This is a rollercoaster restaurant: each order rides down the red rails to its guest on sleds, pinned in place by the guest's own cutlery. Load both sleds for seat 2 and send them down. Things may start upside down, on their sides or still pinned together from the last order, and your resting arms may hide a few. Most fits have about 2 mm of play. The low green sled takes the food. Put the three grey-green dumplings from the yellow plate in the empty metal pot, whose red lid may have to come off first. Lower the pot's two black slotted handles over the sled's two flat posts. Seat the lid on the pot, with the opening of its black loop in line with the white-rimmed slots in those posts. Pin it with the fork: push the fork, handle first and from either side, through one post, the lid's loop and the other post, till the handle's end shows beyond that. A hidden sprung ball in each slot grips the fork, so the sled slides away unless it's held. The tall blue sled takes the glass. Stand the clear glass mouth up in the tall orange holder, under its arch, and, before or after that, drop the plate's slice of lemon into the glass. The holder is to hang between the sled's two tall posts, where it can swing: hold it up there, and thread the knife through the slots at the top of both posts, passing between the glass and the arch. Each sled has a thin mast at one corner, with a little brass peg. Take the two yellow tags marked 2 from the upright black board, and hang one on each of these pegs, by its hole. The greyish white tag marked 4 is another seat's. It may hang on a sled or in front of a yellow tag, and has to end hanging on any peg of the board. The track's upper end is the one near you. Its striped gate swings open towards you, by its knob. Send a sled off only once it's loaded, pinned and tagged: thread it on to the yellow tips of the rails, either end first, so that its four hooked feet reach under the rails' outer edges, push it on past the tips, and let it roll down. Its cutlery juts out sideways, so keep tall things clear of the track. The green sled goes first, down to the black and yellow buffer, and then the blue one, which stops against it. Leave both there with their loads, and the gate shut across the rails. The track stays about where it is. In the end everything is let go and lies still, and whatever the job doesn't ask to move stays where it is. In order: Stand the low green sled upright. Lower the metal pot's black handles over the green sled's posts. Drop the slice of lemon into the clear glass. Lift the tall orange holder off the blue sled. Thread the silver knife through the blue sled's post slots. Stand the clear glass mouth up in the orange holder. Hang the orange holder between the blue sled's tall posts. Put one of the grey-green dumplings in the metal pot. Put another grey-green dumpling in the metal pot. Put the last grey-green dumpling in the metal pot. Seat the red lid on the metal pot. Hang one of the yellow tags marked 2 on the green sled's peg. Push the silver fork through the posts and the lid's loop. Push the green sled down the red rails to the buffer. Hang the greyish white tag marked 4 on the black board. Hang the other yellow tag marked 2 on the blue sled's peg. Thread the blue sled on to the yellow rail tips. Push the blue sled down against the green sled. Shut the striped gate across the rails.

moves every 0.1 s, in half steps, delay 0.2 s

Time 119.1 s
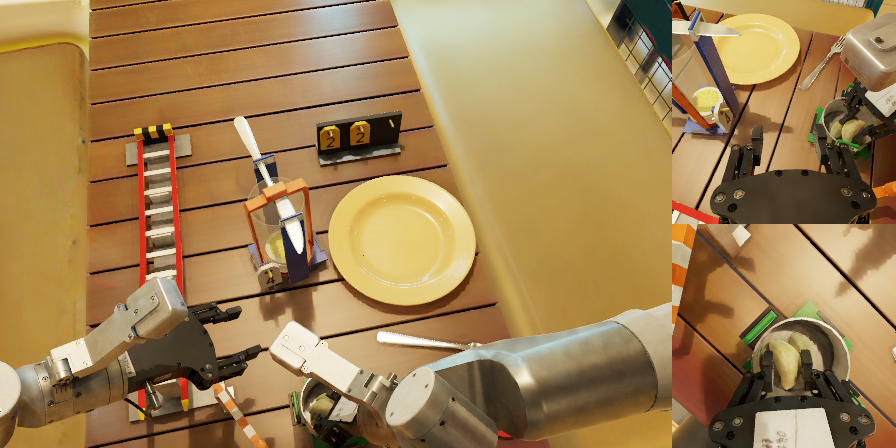C561 R493688293460588525553500585024e596638297 L470663310577547543549501413045e397622205

hold
hold
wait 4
R500500500500500500514
R500500500500500500508
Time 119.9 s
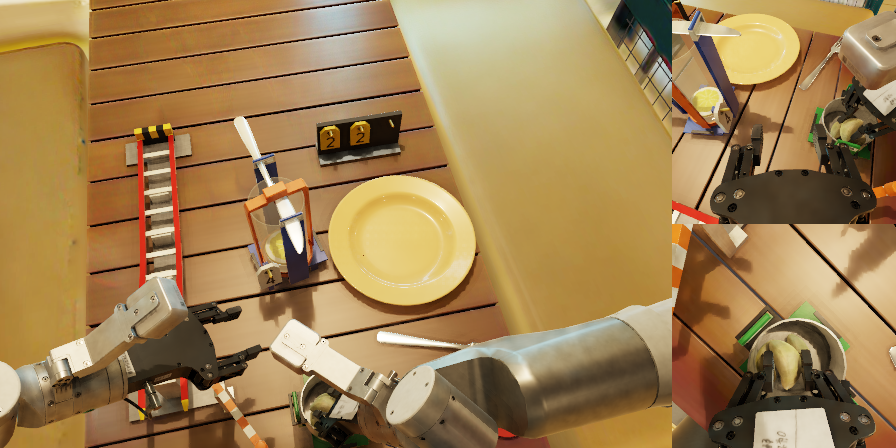C561 R494688293460588526553499585024e596636298 L470663310577547543549501413045e397622205

R507458506500500500505e503452523
R514416511e509422535 L502500500
R533418554510500508500
R551448583512502513500
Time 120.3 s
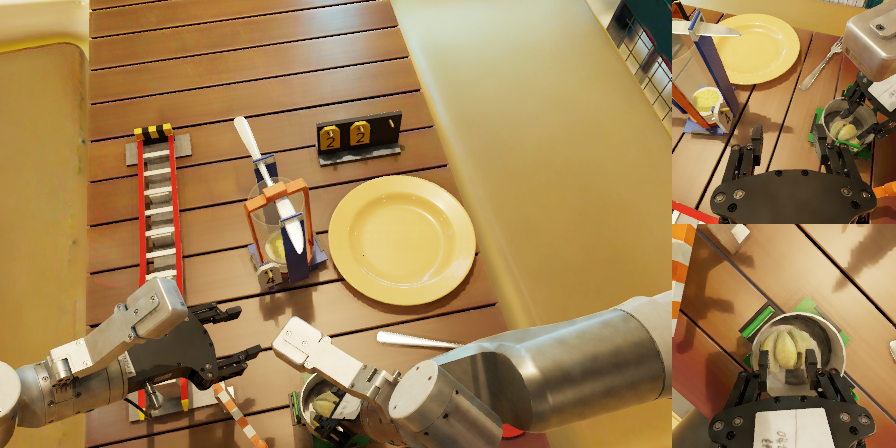C561 R495684293461589524553501584032e598632299 L470663310577547543549501413045e397622205

R573472594508506510500e610456457
R571470598510506510500e601460449
R568474601510506510500 L546508494497496505500
R563478602508506512500 L592514490493494513500
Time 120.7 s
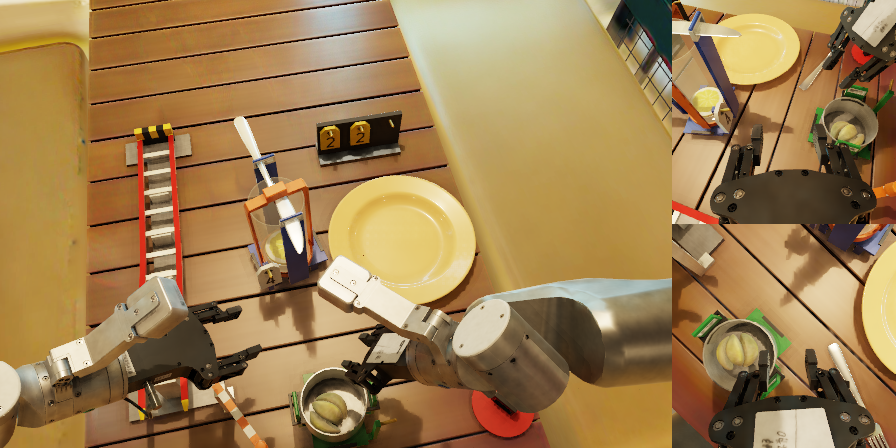C561 R505674308454584529554500584032e613622296 L470663310577548543549501413045e398623205

R554490606506508510500 L621510480491498512500
R543496610508510510500 L620504486494498511500
R528502613508510510500 L622504486492500508500
R522508615507510508500 L624504486489504506500
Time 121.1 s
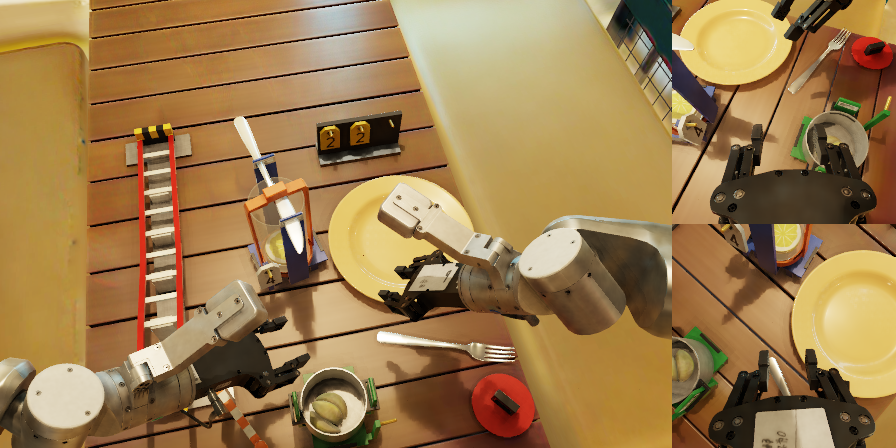C561 R516670329448577536556499583032e626617287 L486667308569558544554500416045e401632211

R513508616507510508500 L622504486486504507500
R508506614506508510500e476526517 L620506487487502512500
R507508608506508510500e472530516 L616508487495494511500
R506512602504510509500 L605516486503488513500
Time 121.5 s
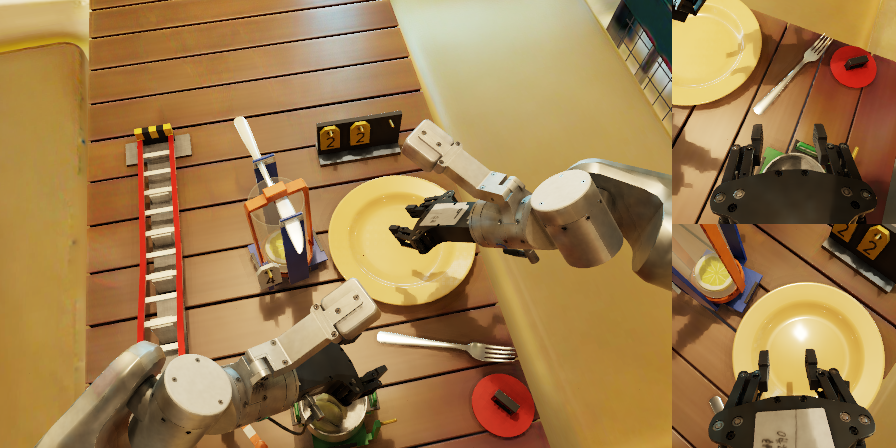C561 R520670353446572544561498579032e625618288 L508671305563568538555496417045e412650227

R506512602504508509500 L602538482501486515500e569524585
R507508608506508510500 L618552475497486514500e603544572
R504506573505506505500 L623568470495488511500e620554549
R499504533 L622576468494488509500e619552528
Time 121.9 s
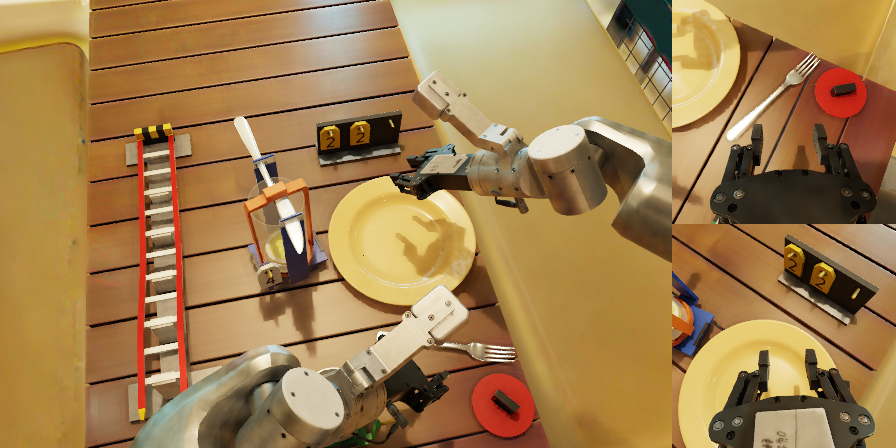C561 R521672374444566550566499575032e620622292 L525674304555572543562499422045e424656242

R496500507 L604572464491492504500
R497498503 L582566473493490503500
R496500499e496510499 L558550480496492501500
R496500499e497510497 L539536482e522496523
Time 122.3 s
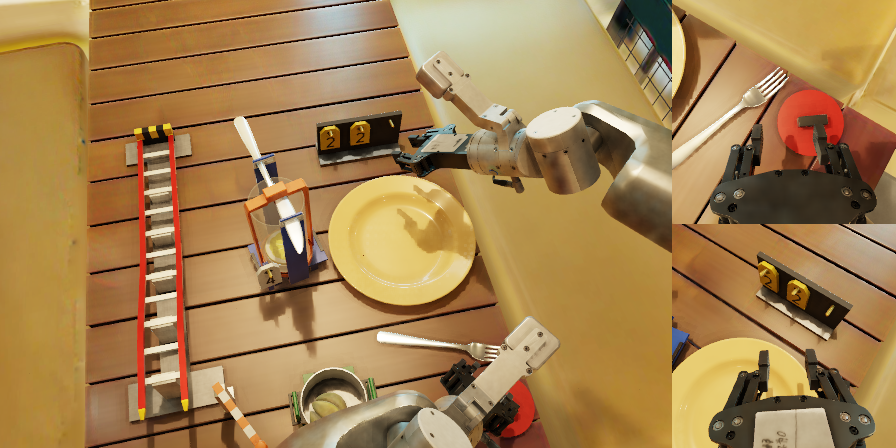C561 R522673381444564552567499574032e616622294 L546687301547576546569501428045e444664248

R495502497 L515518495e502488527
R495502497 L502506502
R497502497
hold
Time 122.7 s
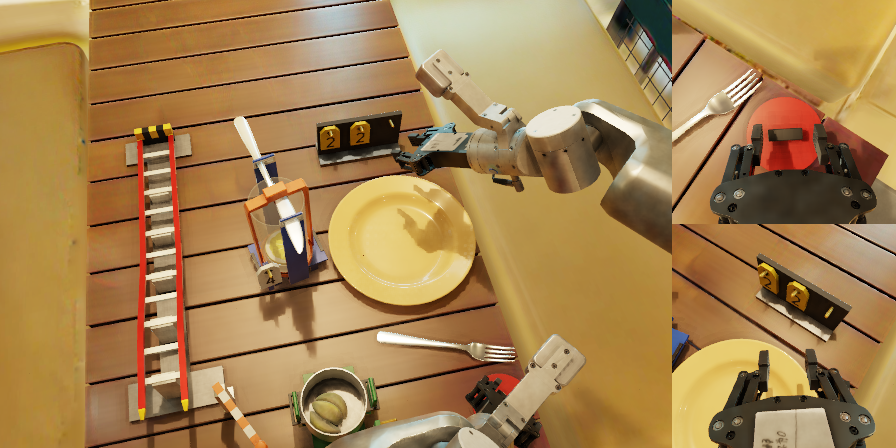C561 R522673382444564552567499574032e616623294 L553693298546576546571500429045e449665250

hold
hold
hold
L502512502500496502500
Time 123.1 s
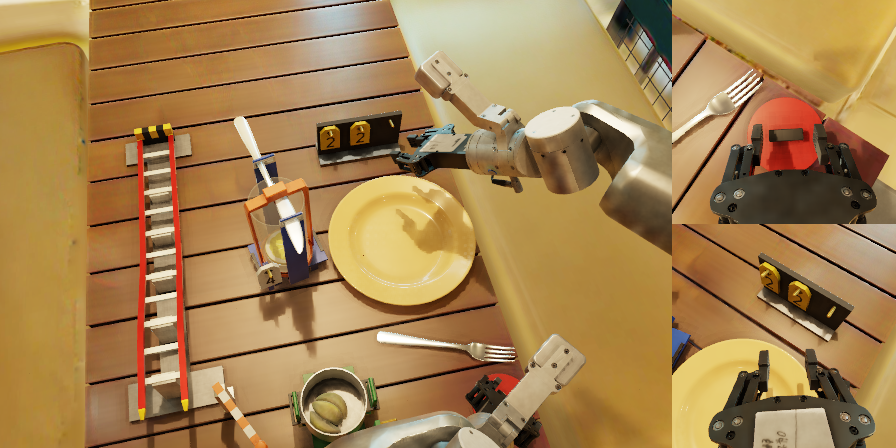C561 R522673381444564552567499574032e616623294 L553693298545576546571500429045e449665250

L501522504500494502500
L504524501498496500500
L504518499498496500500e495494511
L502516498e495492515
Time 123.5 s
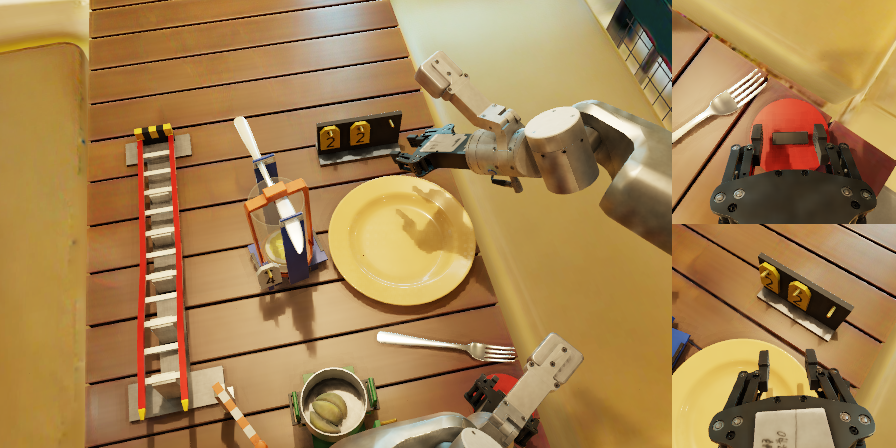C561 R522673381444564552567499574032e616623294 L553696299544577547573501431045e450665250

L500514502
L500514500
L498514500
L498514500
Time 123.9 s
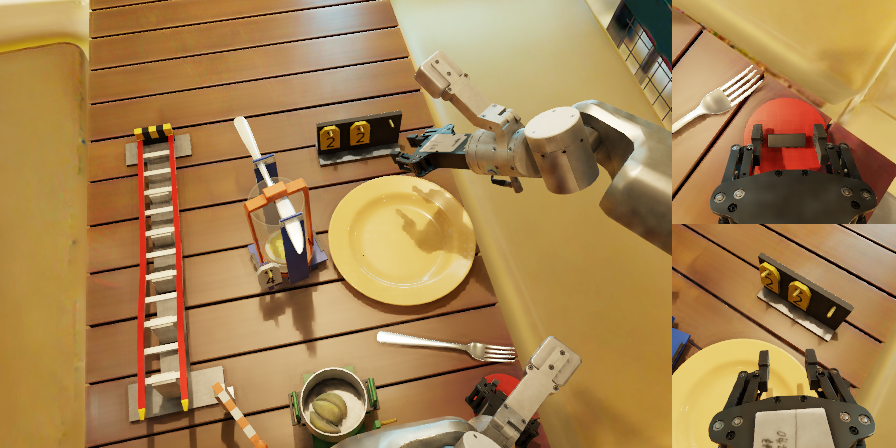C561 R522673381444564552567499574032e616623294 L554699299543577547574500432045e449664252

L498510500
L498504500
hold
hold
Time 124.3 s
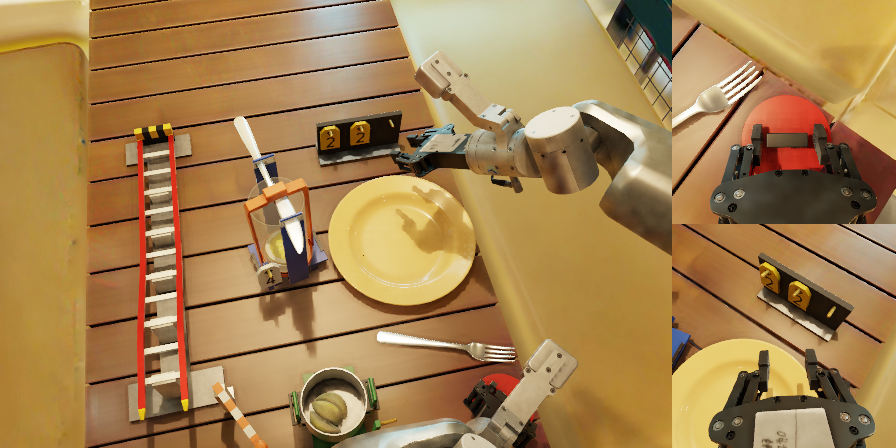C561 R522673381444564552567499574032e616623294 L554701299543577547574500432045e449664252

L498502502500500500460
L498502502500500500460
L500500500500500500466
L500500500500500500467
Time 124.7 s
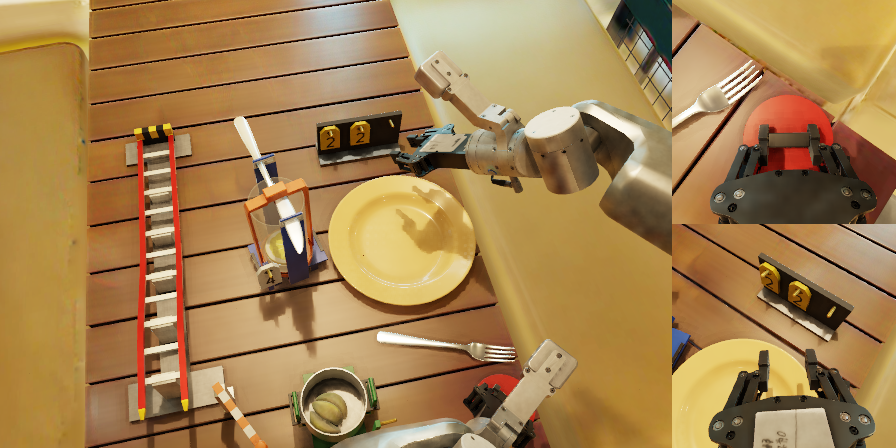C561 R522673381444564552567499574032e616623294 L554701299543577547574500432034e449664252

L500500500500500500467
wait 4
R500500500500500500511 L500490500
R500500500500500500511 L500480500
R500500500500500500507 L489456504500504498490
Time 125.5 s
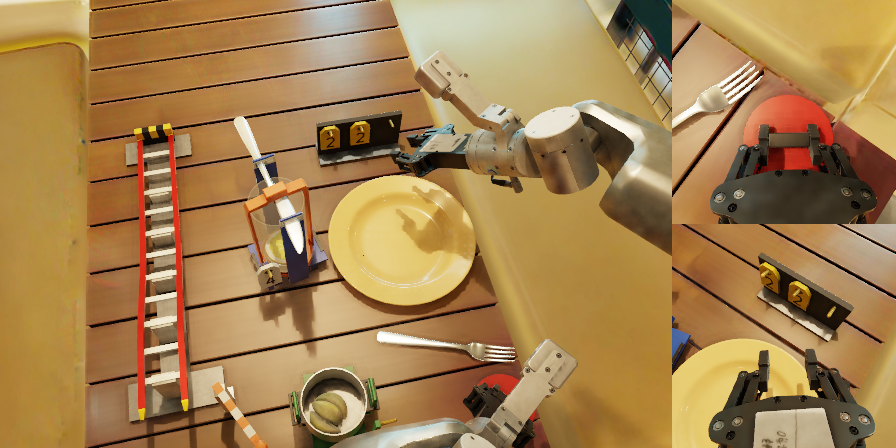C561 R522673381444564552567499574034e616623294 L553701299543577547574501432034e448664252

L480436506500506498490
L459426518502508498490
L449424519503514497490e436454537
R494504507500508500500 L433426524505518497490e410432546
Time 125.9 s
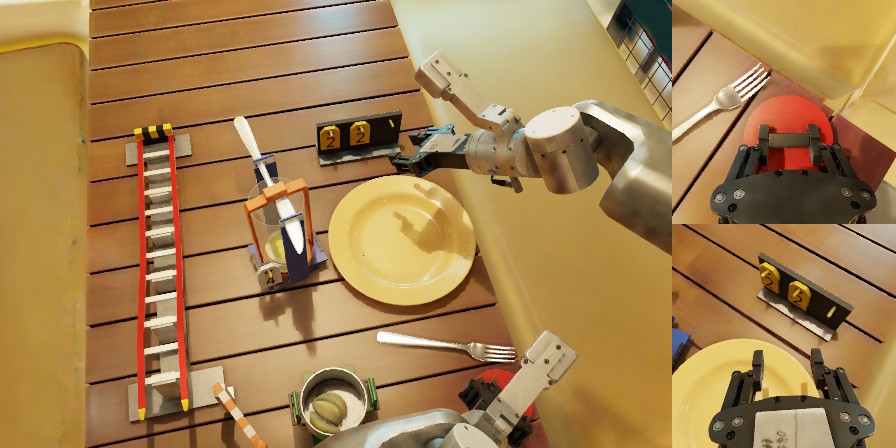C561 R522673381444564552567499574042e616623294 L550693299544578545571500430034e445662253

R489510512500516500500 L424428528506520499490
R479516514500522502500 L419438523506520501490
R476520517502526502500 L418444519504522501490e396404506
R472522516502526502500 L418458511504522501490e395392493
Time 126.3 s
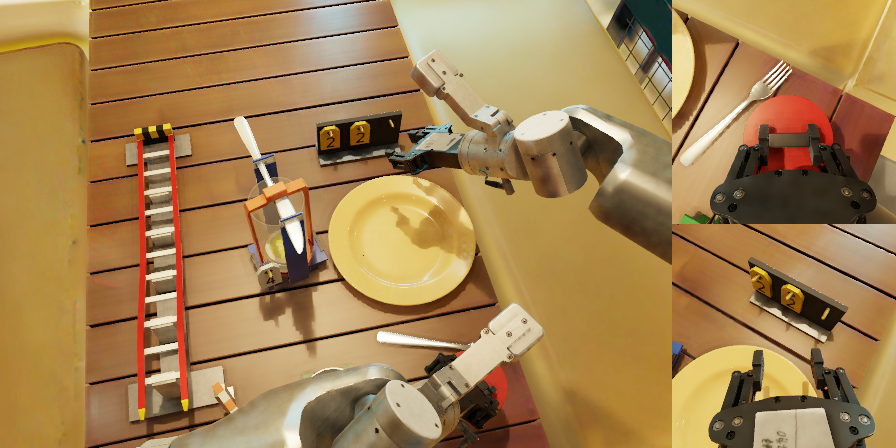C561 R521674384449564557573498568042e613626295 L538679301552577538560499420034e429650258

R474522517500526502500 L413466512505522503490
R474520517500526502500 L415484496502522502490
R476518515500524502500 L417492494502522502490
R474520517500526502500 L415502487501522504490e440416440
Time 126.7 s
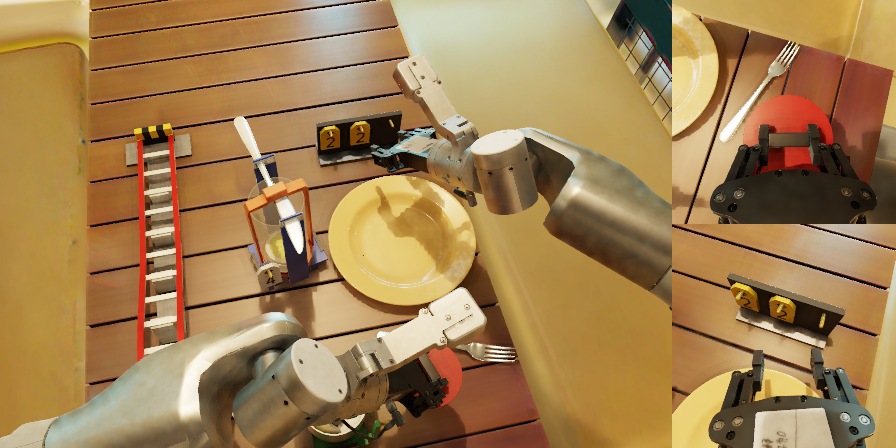C561 R516678388461563567585498552042e605632297 L522672302558576529545500411034e410632255

R473522521502530502500e432540503 L410506488501522504490
R469524520502530502500e424538502 L415518487500516502490
R469526518499530504500 L425526488500508502490
R478518516500522502500 L450524487
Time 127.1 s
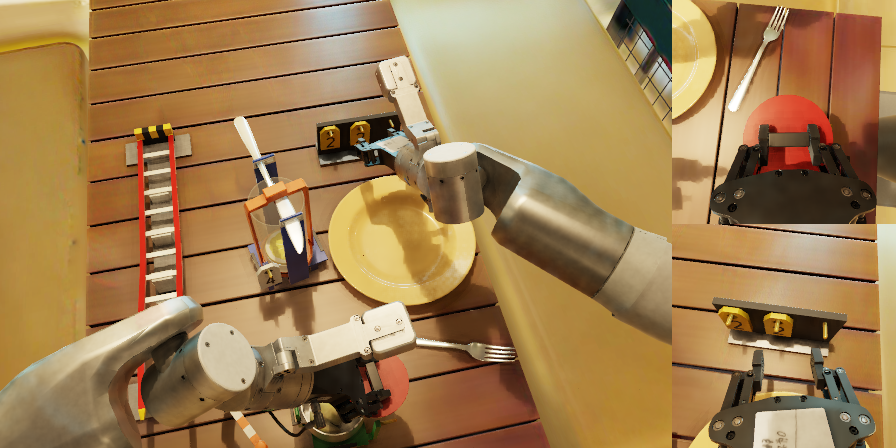C561 R511681392475562575594498533042e593638298 L506672298562576519529501404034e399617243

R483512511500514500500 L467518491
R496506507500508500500 L487510495
L495506495
hold
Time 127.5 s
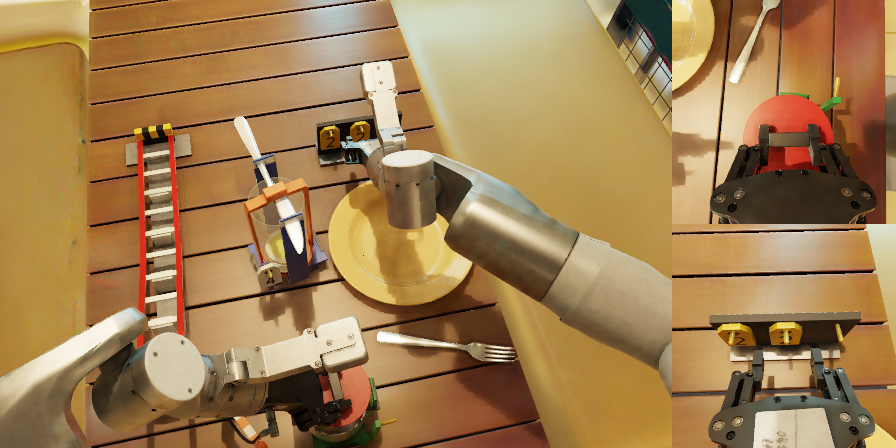C561 R507685395485561578598499520042e583641298 L497676297561577518527501404034e395613235

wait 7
R497510512 L500514498
R497516522 L500526498
R497512516 L500524498
R495510513 L500518500
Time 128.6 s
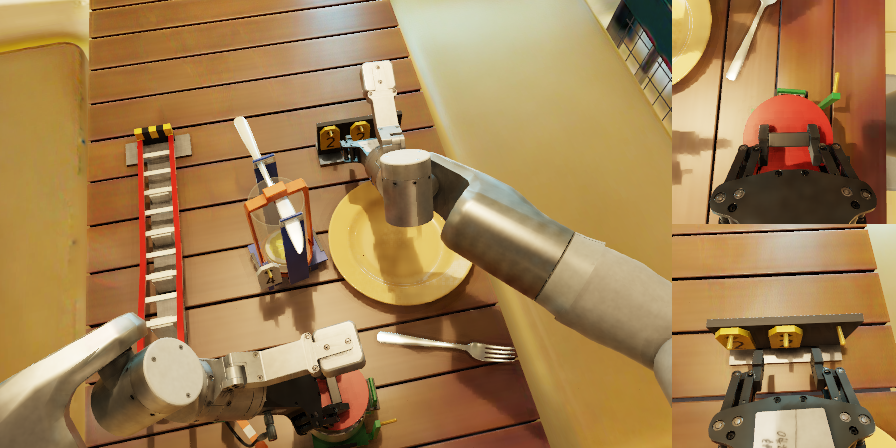C561 R507686396485561578598500519042e581641299 L496678296562577518526501404034e395614234

R495510513 L502514502
R495510513 L500514502
R495508511 L500512502
R496506507 L500510502
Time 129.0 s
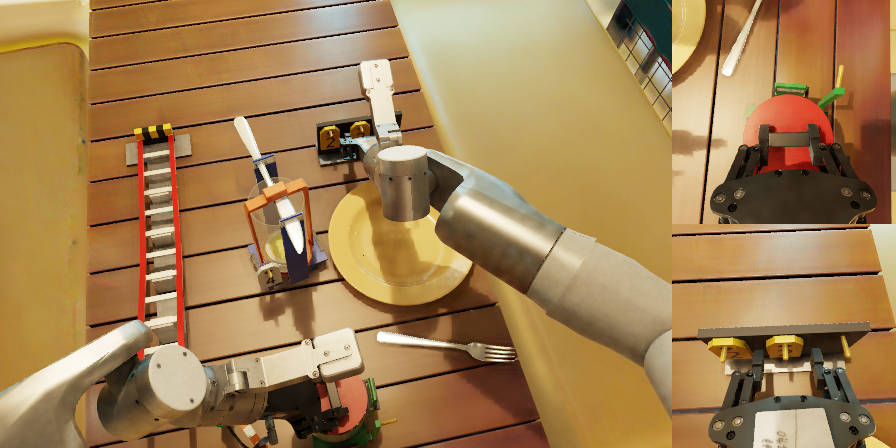C561 R507688400486562577598500519042e578641299 L496681296561577517526501404034e396615234

R497502503 L502510502
R496498501 L502512502
R496498501 L500512502
L500508502
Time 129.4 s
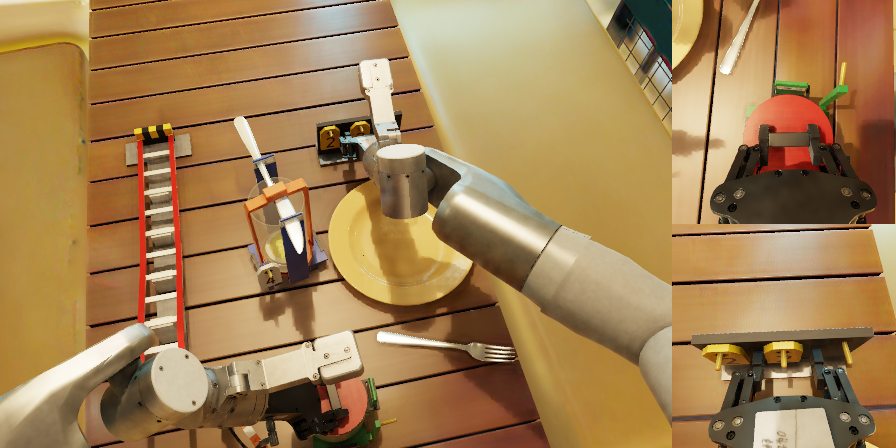C561 R507690401486562577598499518042e577640300 L496683296561577518526501404034e396615234

hold
hold
hold
hold
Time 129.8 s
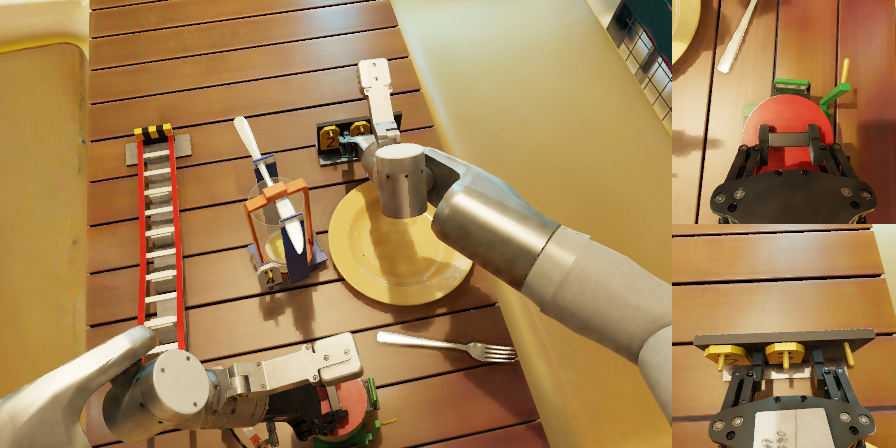C561 R507689401486561578598499519042e577640300 L496685296561577517526501404034e396616235

R500500500500498500482
R500500500500498500482
R502500500500500500488
R502500500500500500494
R502500500500500500494
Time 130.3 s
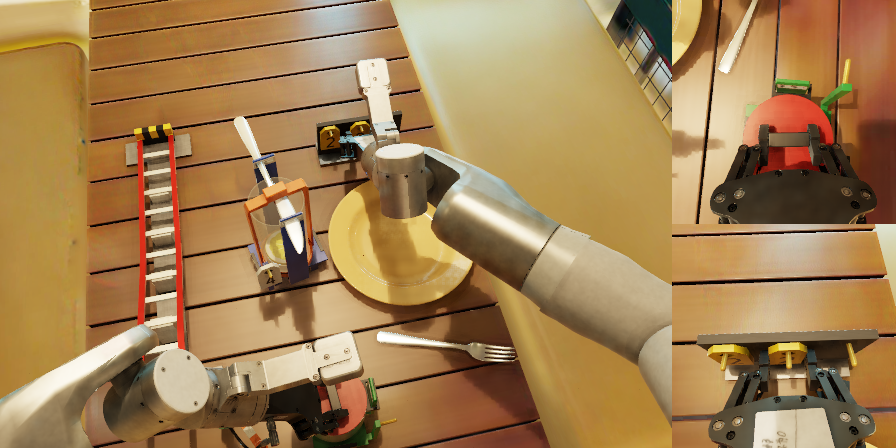C561 R506689401485561577598499520031e577640300 L496685296561577518527501404034e396616235

R502500500500500500494
R500500500500500500504
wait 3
R502494490
R504490482
R504490472
R506488464
R509488443500488500500
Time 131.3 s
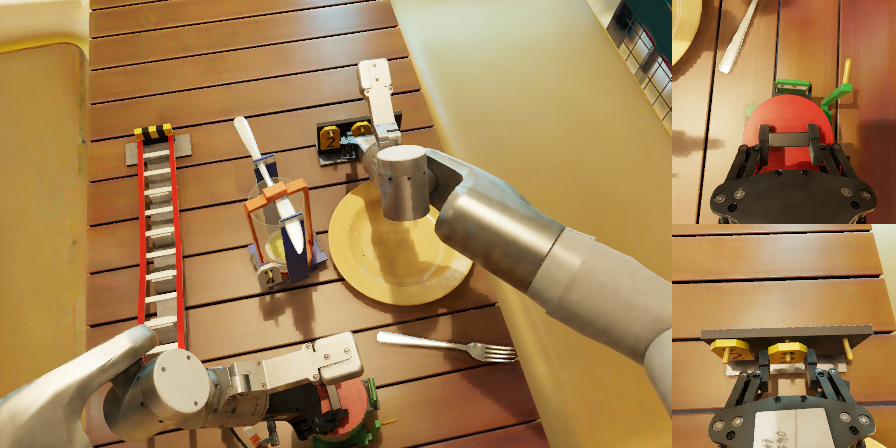C561 R507688399485561578598499520031e580641299 L496685296561577518527501404034e396616235

R509490420500474500500
R515498403500466500500
R513500394498460500500e602508455
R516500391498458500500e599500450
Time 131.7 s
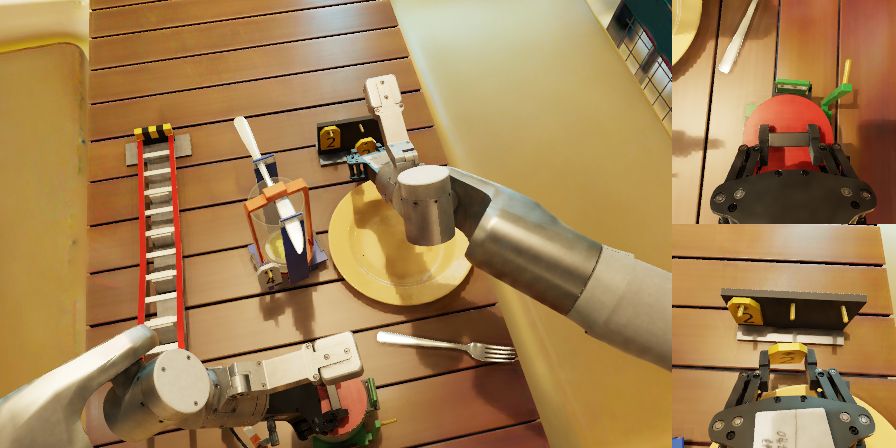C561 R508685386476561576595499531031e592642295 L496685296561577518527501404034e396616235

R515498393500458502500
R517498393500458500500
R518500391498458498500
R518500391498458498500
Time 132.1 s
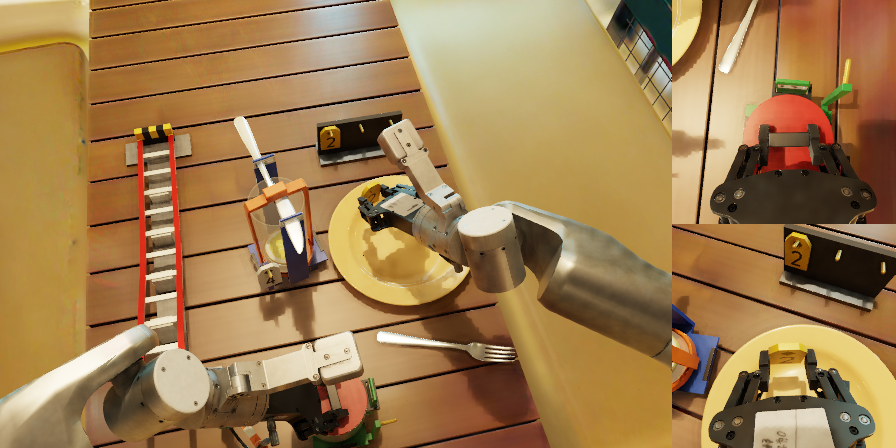C561 R511683365453561565581500559031e612641287 L496685296561577518527501404034e396616235

R517500393500458500500e566468451
R517498393500458500500e560468452
R519498394498458500500
R517496395500458500500
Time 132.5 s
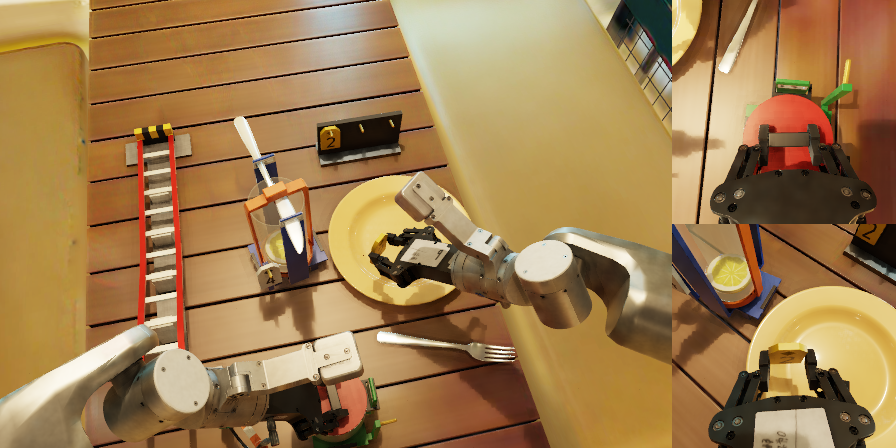C561 R513683343436561547558499581031e626633279 L496685296561577518527501404034e396616235

R517498393500458500500
R515496395500458500500
R517496395500458498500
R517496395500458498500
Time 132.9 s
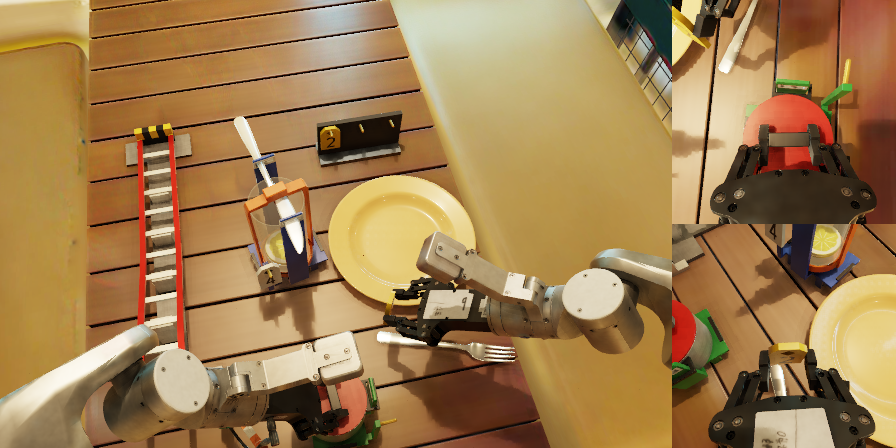C561 R516682320424560524530499596031e635625271 L496685296561577518527501404034e396616235

R515494397500458500500e519482471
R509498406498462500500e511494478
R503502413498468500500
R497502438500478502500
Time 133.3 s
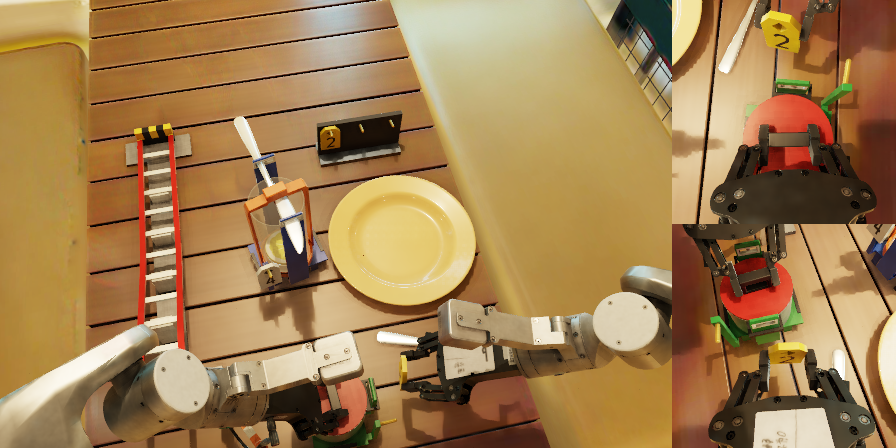C561 R520681299421561500499498600031e639620266 L496685296561577518527501404034e396616235

R495504456498484502500
R497504479498492500500
R496500491
R497498497
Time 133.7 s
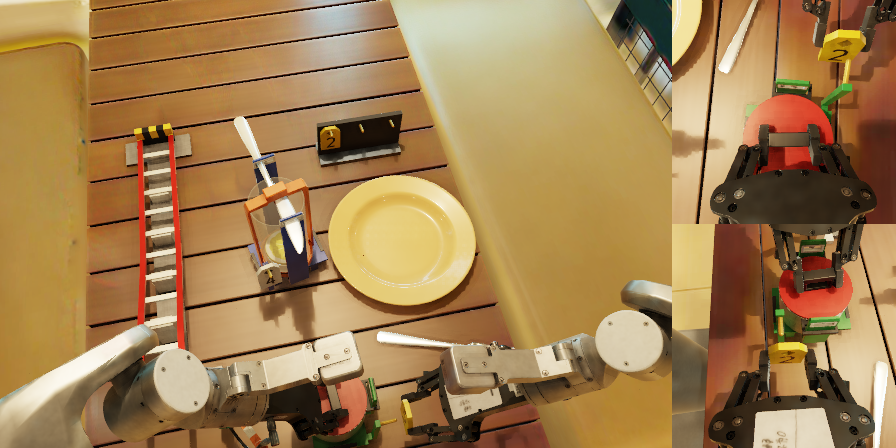C561 R520681289422561488484499599031e640620265 L496685296561577518527501404034e396616235

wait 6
R490502498
R484504497
R486504497
R490504498
